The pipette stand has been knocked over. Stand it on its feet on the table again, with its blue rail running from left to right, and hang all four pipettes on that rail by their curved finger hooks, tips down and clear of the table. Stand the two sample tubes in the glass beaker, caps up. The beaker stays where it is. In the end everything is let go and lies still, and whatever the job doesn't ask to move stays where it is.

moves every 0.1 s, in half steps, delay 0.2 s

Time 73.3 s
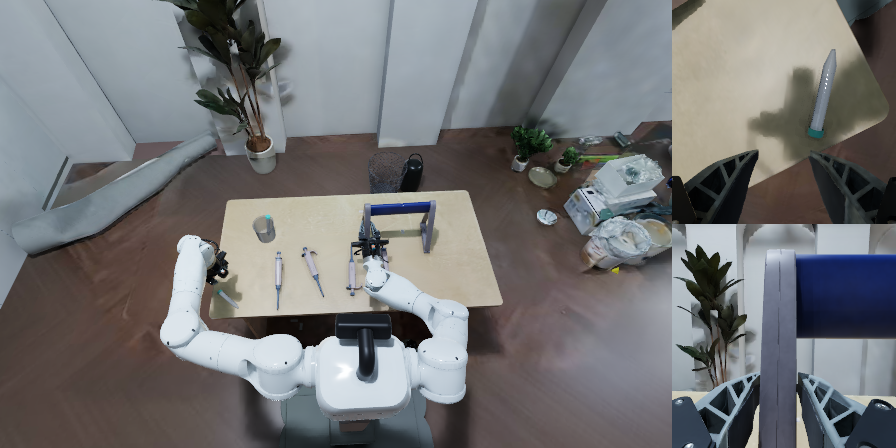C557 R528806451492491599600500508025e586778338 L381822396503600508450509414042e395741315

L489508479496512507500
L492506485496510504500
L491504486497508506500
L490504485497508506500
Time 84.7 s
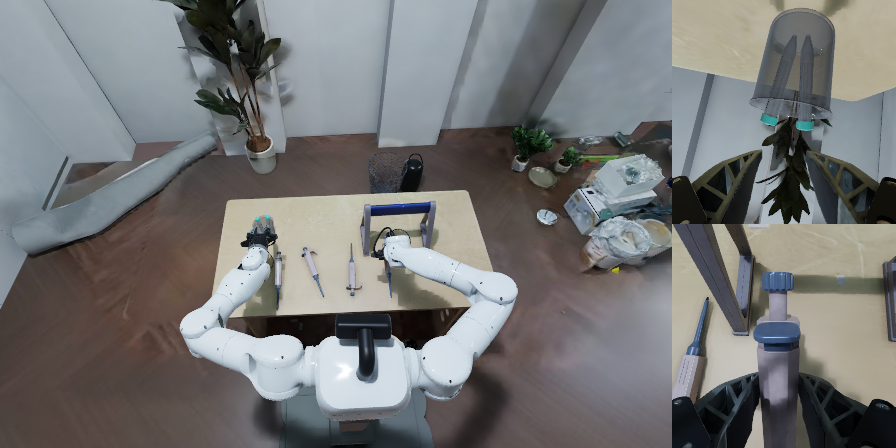C557 R548815417498588547600498508026e611741342 L418811450490538592403516483037e401754321

R543460524537502504490 L557504465476498497505e500502500
R545464522537500504490 L554504465476498497500e503506503
R545464522535500503490 L558510464473498494500
R548464522535502503490 L560512465473500494500
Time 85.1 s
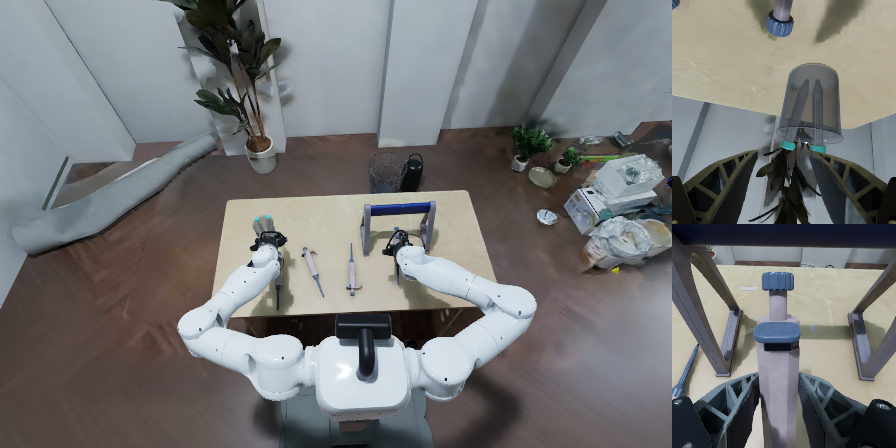C557 R558806424496571571600499507026e620740331 L428813442488556582404514477043e401753322

R546462524538500503490 L560506468476500494506
R548464522538500503490 L555506467476498497506
R548466522537502504490 L558506467474498495506
R549466524535502503490 L560506468474498495500
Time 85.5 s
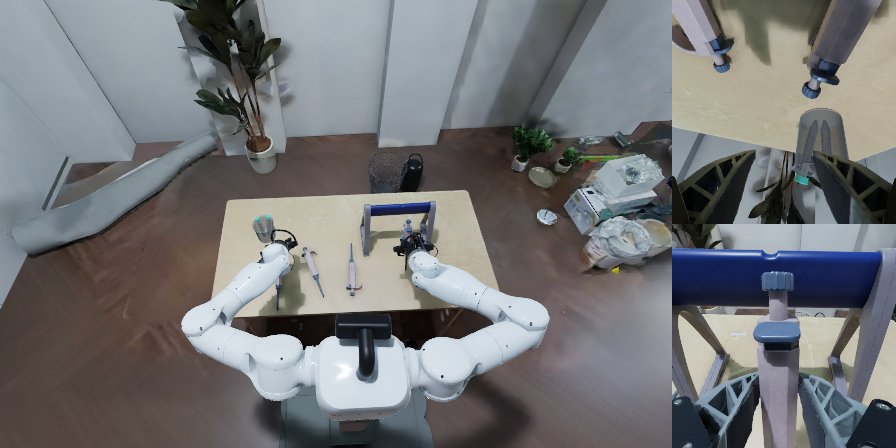C557 R567798429495547588600499507026e625740323 L439817433489573568405512472047e403754325

R552466526535500503490 L557506468476500497500
R552464526537500504490 L558506467474500495500
R545474520528502502490e502516489 L557506468474498495500
R532484513520502499490e500516492 L555506470474498495500
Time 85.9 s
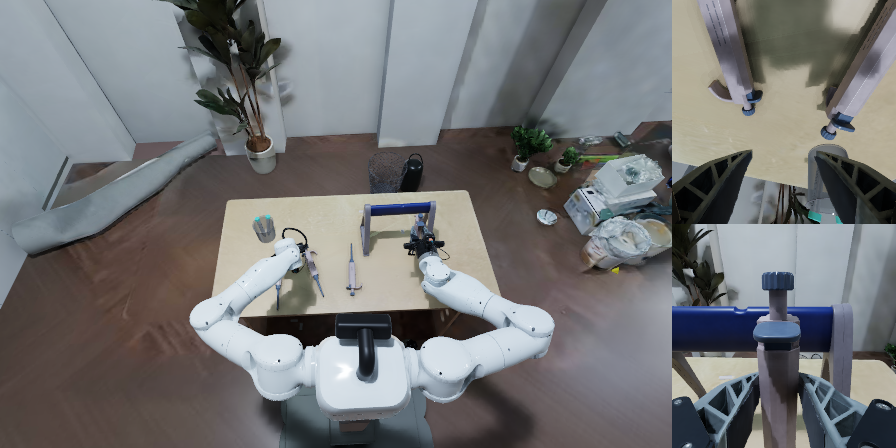C557 R577790435493521598600501507026e627741318 L450820425490585551406508468051e407756331

R516486509513502501490 L554510468474498495500
R504494504 L547508473477498495500
R496492502 L532504483486498498500
R499492501 L525502488489498500500
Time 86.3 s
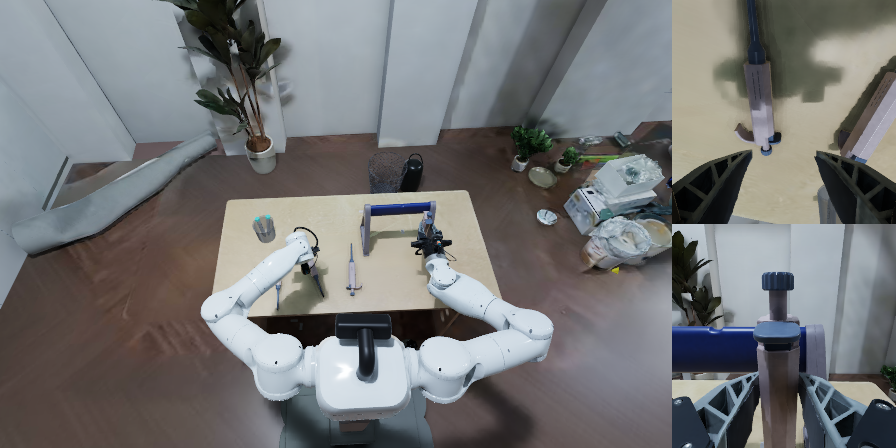C557 R582788437495509599600500505026e627743316 L461823417493594533407505465051e413758337

R499492501 L525504485487498499500e512480525
R499492501 L525502488489500498500e508472524
R499494501 L514498494492500500500
R499496501 L513500495494500500500
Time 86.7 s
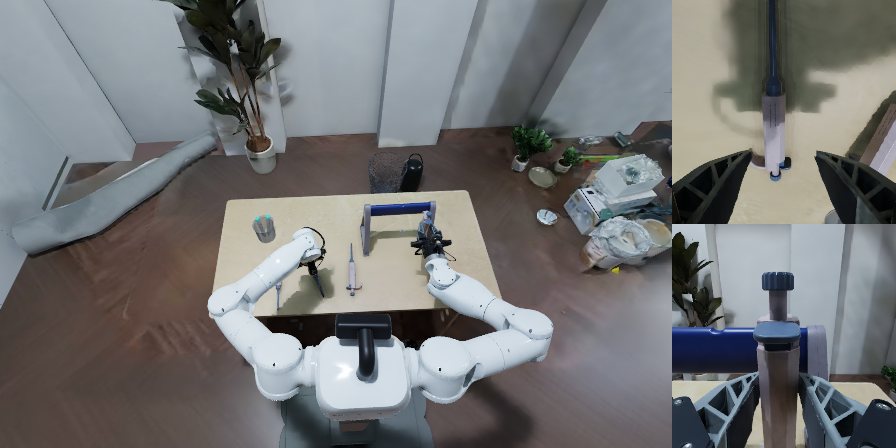C557 R582787437495509599600500505026e627743316 L467825413494597522407503463052e417758341

L508500497
L507500495497498500500e499472513
L508500494494498500500e501466517
L504498498496500502500
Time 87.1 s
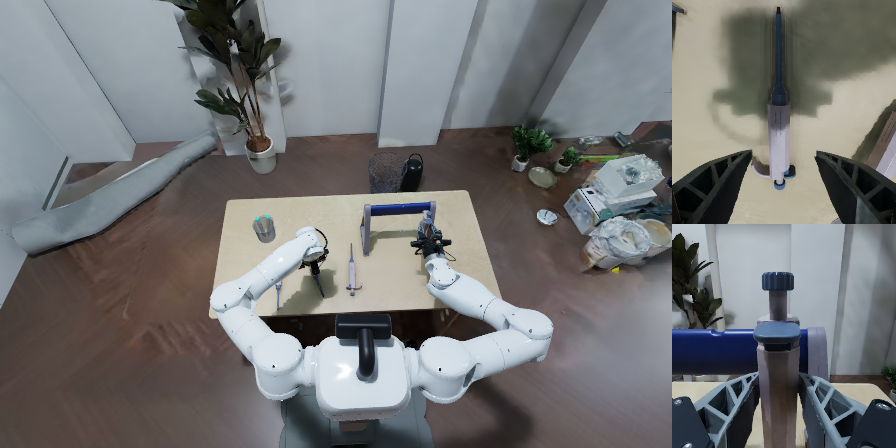C557 R582787437495509599600500505026e627743316 L470825411495598518407502463052e418756344

L508498497496500499500
L507500495
Le500478508
Le500478508
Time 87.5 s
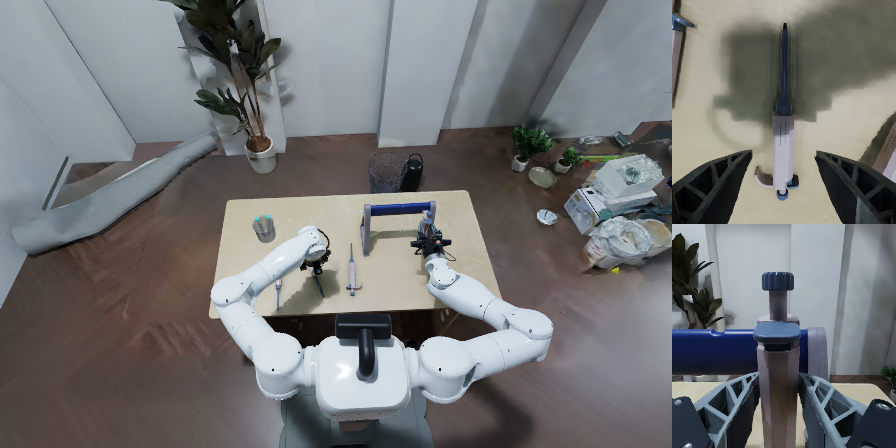C557 R582787437495509599600500505026e627743316 L472825410495599514407501463052e419752346

L493496505
L494498503
L496500502
hold
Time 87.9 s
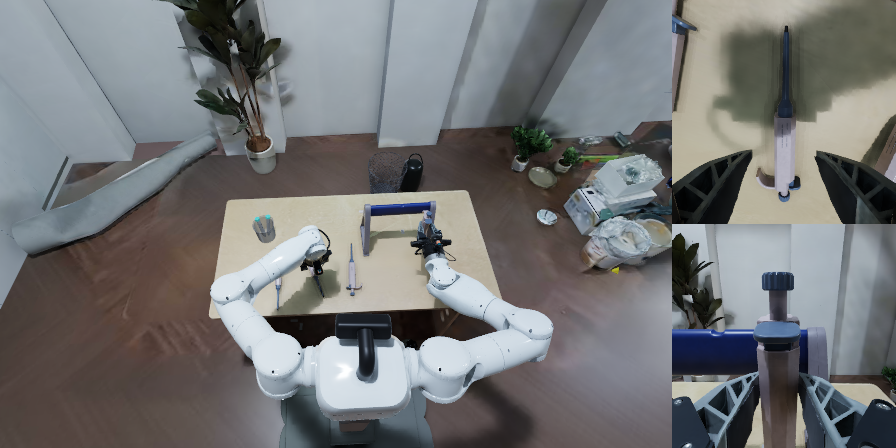C557 R582787437495509599600500505026e627743316 L473825410495599514407501463052e419750347

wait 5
R500500508 L500508503
R499498518 L500516503
R500498538 L499536504
R499498554 L500552506e515502511
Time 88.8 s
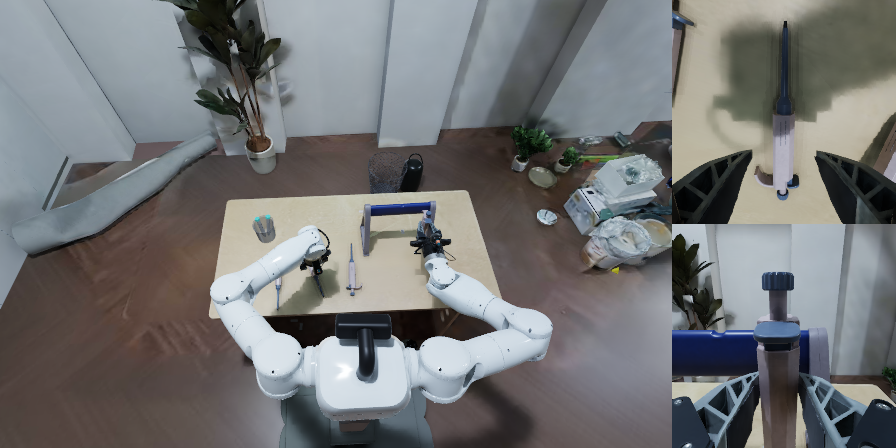C557 R582787438494508600600500505026e627744318 L472826410495599515407501463052e419750347

R499496559 L499562504e516504512
R501498561 L495558509
R503514541 L499552507
R504530520 L500550500
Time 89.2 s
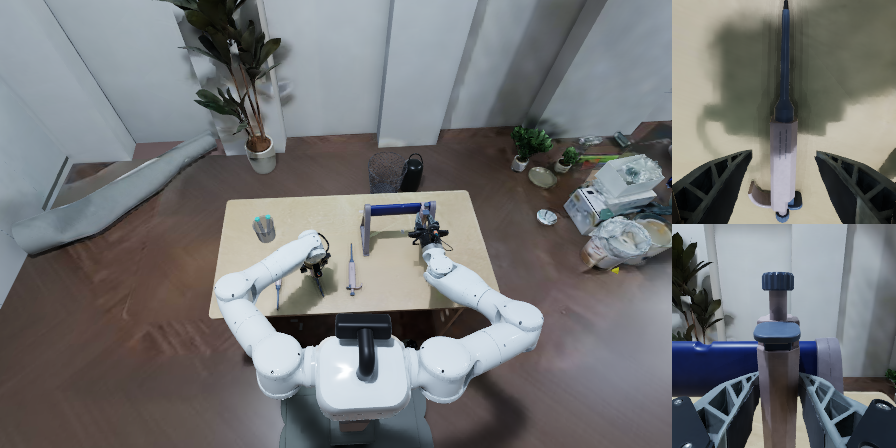C557 R581786448494508599600501506026e623746324 L471836412495599515407501463052e421751348

R504534504 L501538499
R503532500 L501528499
R501520499496500499514 L501516499497502500460
R501512499496500499513 L503506497497502500460
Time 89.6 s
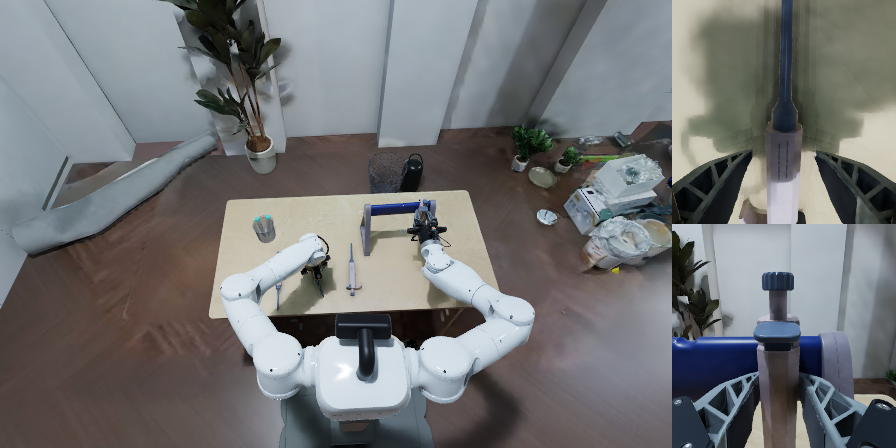C557 R581790453495507600600501505026e621748328 L471844414495599515407501462052e423754349

R501506499499500499510 L503502497500500500462
R501506499 L503502497500500500472
R501506499 L504502496500500500472
R501506499 L503502497500502500472
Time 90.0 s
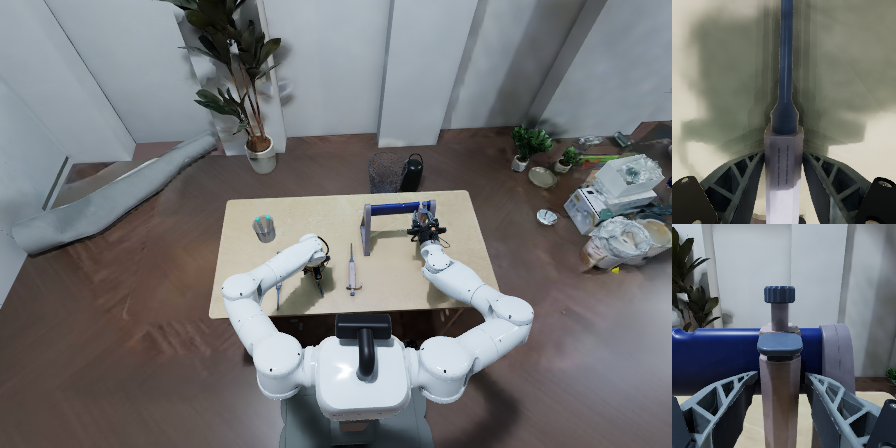C557 R581791453495508600600500505037e620748328 L471845414495599515407501463028e424754349

R502506489 L503486497
R503504479 L501472499
R504504463 L500446503
R502504453e518502465 L500428506500498500490
